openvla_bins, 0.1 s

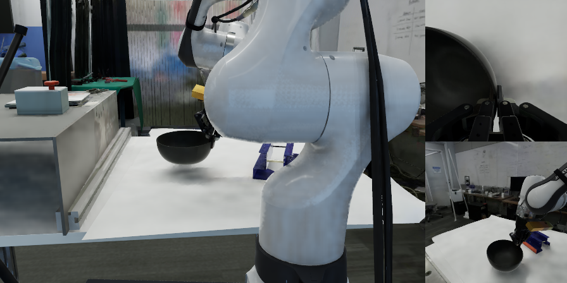R -3 7 1064, -19 93 31, 95 25 -19, 5. Camera 358, 0 -97 -25

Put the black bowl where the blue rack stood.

128 131 128 127 128 128 1
